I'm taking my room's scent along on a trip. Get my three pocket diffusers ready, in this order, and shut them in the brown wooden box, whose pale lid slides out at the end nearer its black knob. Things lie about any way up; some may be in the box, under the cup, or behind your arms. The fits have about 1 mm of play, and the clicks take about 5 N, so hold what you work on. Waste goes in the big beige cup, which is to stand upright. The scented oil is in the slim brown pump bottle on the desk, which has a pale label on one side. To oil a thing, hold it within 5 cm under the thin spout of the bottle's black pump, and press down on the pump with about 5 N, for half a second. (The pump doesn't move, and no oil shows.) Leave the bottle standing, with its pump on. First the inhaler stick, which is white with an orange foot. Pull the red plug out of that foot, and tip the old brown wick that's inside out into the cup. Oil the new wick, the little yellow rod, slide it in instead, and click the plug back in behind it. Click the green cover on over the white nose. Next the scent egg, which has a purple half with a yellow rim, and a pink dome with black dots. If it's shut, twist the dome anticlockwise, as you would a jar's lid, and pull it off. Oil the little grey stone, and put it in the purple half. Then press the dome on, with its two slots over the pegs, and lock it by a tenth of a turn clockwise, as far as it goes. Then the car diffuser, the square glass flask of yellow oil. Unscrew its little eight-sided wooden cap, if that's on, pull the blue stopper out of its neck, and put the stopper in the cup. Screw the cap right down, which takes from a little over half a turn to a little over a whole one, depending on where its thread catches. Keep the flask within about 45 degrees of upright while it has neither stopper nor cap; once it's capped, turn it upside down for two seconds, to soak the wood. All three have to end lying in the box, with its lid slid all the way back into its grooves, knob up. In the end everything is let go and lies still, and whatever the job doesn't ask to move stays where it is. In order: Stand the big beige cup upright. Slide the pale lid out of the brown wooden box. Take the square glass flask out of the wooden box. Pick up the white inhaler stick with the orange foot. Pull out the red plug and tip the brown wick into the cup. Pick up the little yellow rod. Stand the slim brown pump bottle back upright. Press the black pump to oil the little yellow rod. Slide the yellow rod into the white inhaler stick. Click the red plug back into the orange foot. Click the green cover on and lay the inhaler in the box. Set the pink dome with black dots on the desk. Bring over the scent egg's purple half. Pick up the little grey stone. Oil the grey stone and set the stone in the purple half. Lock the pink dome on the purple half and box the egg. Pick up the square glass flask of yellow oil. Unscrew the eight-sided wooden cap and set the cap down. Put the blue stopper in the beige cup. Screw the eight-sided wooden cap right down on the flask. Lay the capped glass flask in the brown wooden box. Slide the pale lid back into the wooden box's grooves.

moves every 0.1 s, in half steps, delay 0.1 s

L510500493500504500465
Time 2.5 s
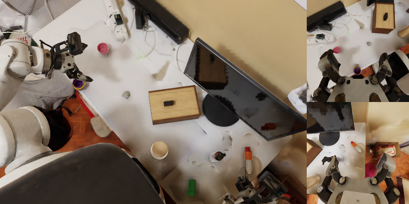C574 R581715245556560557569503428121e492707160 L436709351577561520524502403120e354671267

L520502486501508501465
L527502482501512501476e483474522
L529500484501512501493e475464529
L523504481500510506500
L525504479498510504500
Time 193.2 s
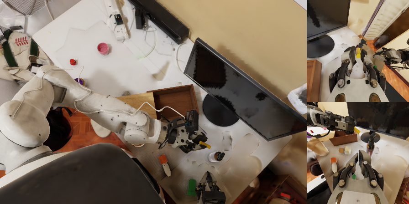C574 R540728254505518598600508494000e533667130 L539719274594527478490462408013e408686321

R504480510497492503500 L502508487489500500490e496516482
R507482513494490503500 L503510486486498500490e496518479
R512474519494490503500 L502514482483498502490
R511472520494490503500 L502514482483500502490
R511472520494488503500 L502512482484500501490
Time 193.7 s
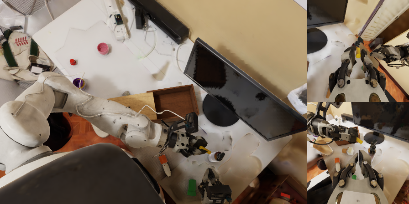C574 R540724257495524597599511502000e535664130 L540721270594525475490450414013e408689317

R512474521496490504500 L502512484487498501490
R518478522496492504500 L502510484487498501490
R518482522497492503500 L502508487487500501490
R521480522496492501500 L502510487487500501490
R519482523494492503500 L502510487487498501490
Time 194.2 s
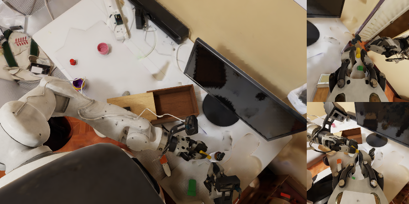C574 R543719262485528595598515511000e538664132 L540723266594522473491441420013e409691313

R519480523497494503500e504514516 L502510487487498501490
R518482522497494503500e504514516 L502508487489500500490
R511490512 L502506493494500500490
R511490512499498501500 L502506493493500501490
R511490512499496501500 L502506493493500501490
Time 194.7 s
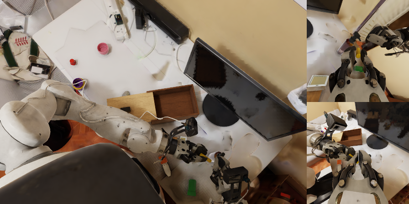C574 R546715266480532593597518515000e539666136 L540725264594520471491434425013e409693311

R514488514499496501500 L500506492493498501490
R512490513499496501500 L502504493493498501490
R510490513499496501500 L502504493493500501490
R510490510499496501500 L502504496
R510490510 L500506494494500500490
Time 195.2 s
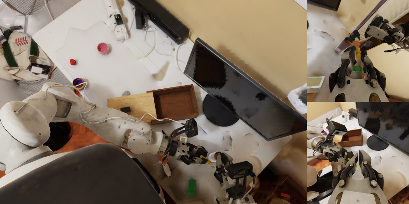C574 R547714269476533591596519519000e541666138 L540726262593520470492430429013e409694310

R510492510499498501500 L500504492494500500490
R507494510 L500504494
R508492509499498501500 L502504496496498501490
R507492507 L502504496494498500490
R508492509499498501500 L500504494
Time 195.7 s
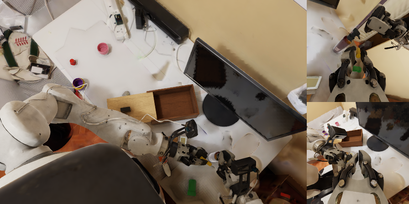C574 R549712271473535590596521521000e542667141 L541727261593519470492428431013e409695309

R505494509500496503500 L502504496496500501490
R505492509 L500504494496500501490
R508494509499498501500 L500504494494500500490
R507494507 L500504494
R508492509499498501500 L502504496496500501490
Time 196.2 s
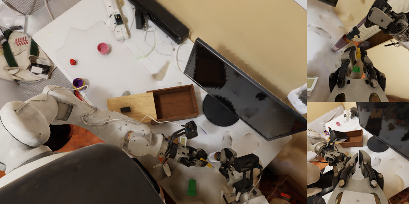C574 R550711272470536589595522523000e543667143 L541727260593518469492425434013e410695308

R506494506 L502502496
R504496504 Le497506489
Le496506490
hold
hold
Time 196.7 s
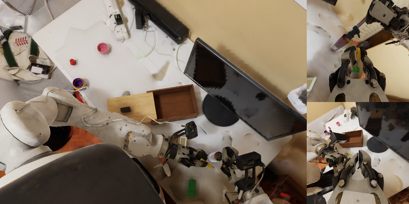C574 R551710273470536588595523523000e544667144 L541728259593518469493424435013e409696306

hold
R501502501 L507500502
R500508500 L513500505
R500512500 L517498509
R499514499 L518496510
R499514499 L518496510500502500490
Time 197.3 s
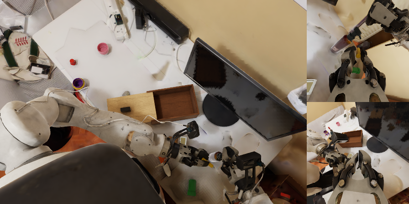C574 R551711273470536588595523523000e544668145 L543728260593518469493424435013e411696306

R499514499500502500500 L517496509
R499510499 L514496509
R497510500 L511498506
R497508500 L511498506
R499510499 L511496506
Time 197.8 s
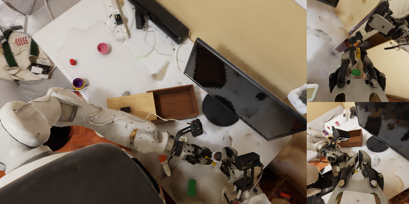C574 R551713273470536589595522523000e544669145 L545728261593518468492424435013e413696306

R501510499499502501500 L513496505
R500510500 L513496505499502499490
R497510500 L511496506
R499510499 L511498509
R499510499 L507498504
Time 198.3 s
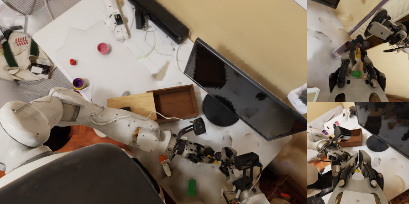C574 R551715273471536589595523522000e543669145 L548728262593518467492424436013e415696306

R500512500 L504496502
R499512499 L503496500
R499512499 L503496500
R499510499 L503496500
R499512499 L501496501
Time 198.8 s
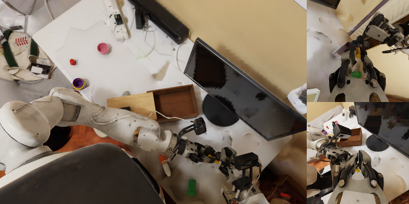C574 R552716273471535589595523522000e543670146 L548728263593518467491424436013e416696306

R497512497
R497512497
R497512497
R499512496
R497512494
R497512494
R497512494
R497512494
R497512494
R499510496
R499510496
R499510496
R499510496
R499510496
R499510496
R499510496
R499510496
R499498496
R499486496
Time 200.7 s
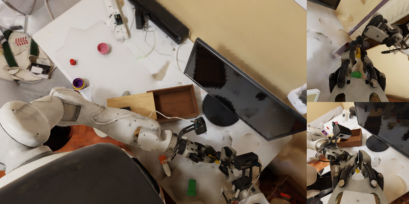C574 R552716274471535589595523522000e543670146 L548728263593517467491424436013e416696306

R500484497
R500474500 L497500497
R500466503 L493500496
R500462503 L489502491
R501474501 L490504493
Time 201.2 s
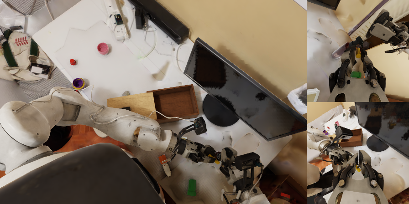C574 R551712273471537588595524522000e544668144 L548727263593517467491424436013e415696307

R501486501 L482504490
R501492501 L475502488
R501492501 L469502485
R501492501 L476498498501502501490
R500494503 L484494512503502503490
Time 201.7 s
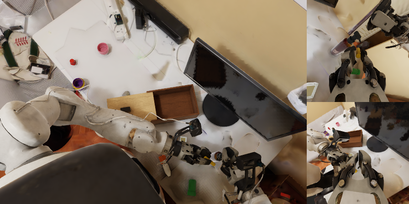C574 R551710273471536588595523522000e544667144 L543727261593517467491424436013e412696307

R500494503 L488490522501502504490
R501494501 L494486522
R500494503 L498488524501502501490
R499494501 L499488525
R499494501 L501486530501502501490
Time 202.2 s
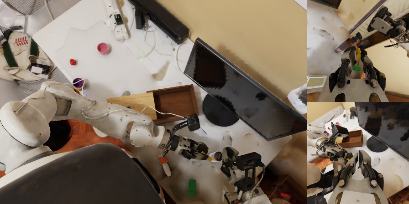C574 R551710273471536588595523522000e544667144 L541725266592521465492424435013e409693311

R499496501 L501486527
R500496500 L502486528503502503490e496494507
R499496501 L501488527
L502488528
R494498500499500499540 L499492525501502501490
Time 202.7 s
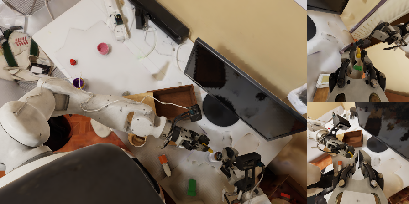C574 R551710273471536588595523522000e544667144 L542722273591523464493425434013e408691314

R492500497497500497540 L501488527503502503490
R490500496497498497535 L502486528
R490502496496498498516 L501486527501502501490
R490502496496498498505 L501488527
R489498497497498497500 L504486530501502501490
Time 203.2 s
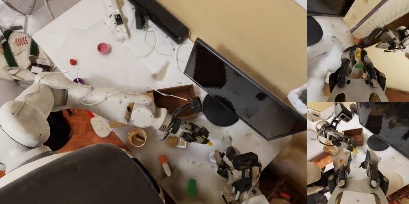C574 R549711272471540587595522522043e544667143 L541719280589525463494426433013e408688317

R490498498 L502488528
R494498500 L502492520
R489502494496498496500 L500500508
R479506490490496493500
R472506488490496493500
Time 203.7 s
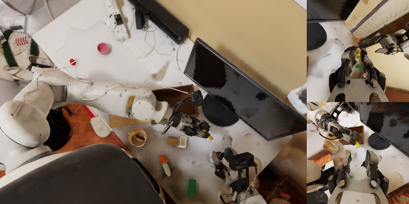C574 R547712270471544585595521522043e544666142 L542717284589526463493426433013e408687320

R473504490490496493500
R479504492493496496500
R479502492494496494500
R479506490492498494500
R473508490490496493500
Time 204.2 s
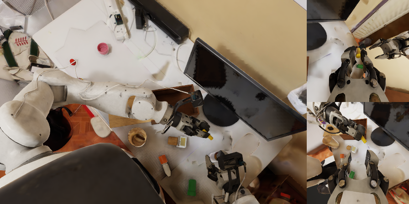C574 R541715268471552580596517523043e543664141 L542717284589526463493426433013e408687320

R473508490490496493500
R473506490492496494500
R473506490492496494500
R483502494494496494500
R483504494496496496500
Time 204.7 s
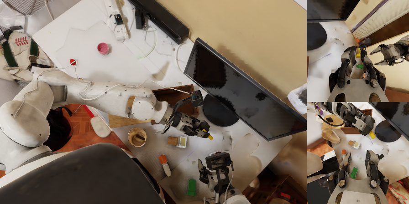C574 R535718264472561574596514525043e543664140 L542717284589526463493426433013e408687320

R482510493494498494500
R476514490492496494500
R473514490490496496500
R475514491492496494500e494512503
R473512492492496494500e494514503
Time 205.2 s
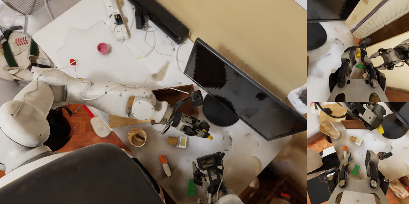C574 R531721262473568569596511526043e543664140 L542717284589526463493426433013e408687320

R478510494494496497500
R479510495496496496500
R479516492493496496500
R473518492493496496500
R476518492493498496500
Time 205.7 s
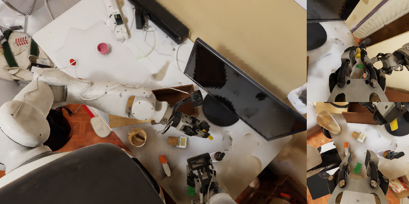C574 R526726259475573563596508528043e543666141 L542717284589526463493426433013e408687320

R475518491493496496500
R476518492493496496500
R476518492493496496500
R482510495494498497500
R482512495496498498500
